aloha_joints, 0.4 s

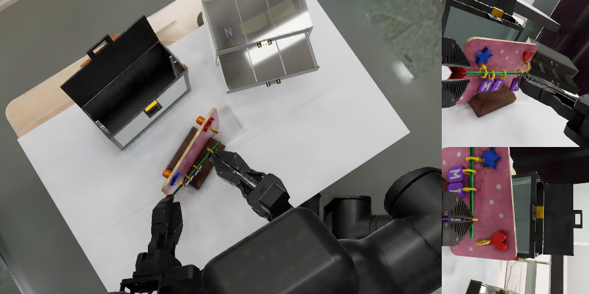R joints 25 -34 47 -108 -12 -12 -36, 297 -69 102, 90 27 -35, 29 -96 -1, 3. L joints -46 67 -116 -132 -3 29 36, 264 73 115, 69 -56 -45, -64 -19 -75, 18. Camera 145 22 1338, 14 -9 -99, -54 -84 0
[-0.797, 1.171, -2.031, -2.311, -0.046, 0.507, 0.627, 0.17, 0.429, -0.600, 0.824, -1.892, -0.210, -0.201, -0.625, 0.03]

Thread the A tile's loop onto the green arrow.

[-0.797, 1.171, -2.031, -2.311, -0.046, 0.507, 0.627, 0.00, 0.422, -0.567, 0.843, -1.880, -0.184, -0.185, -0.639, 0.00]
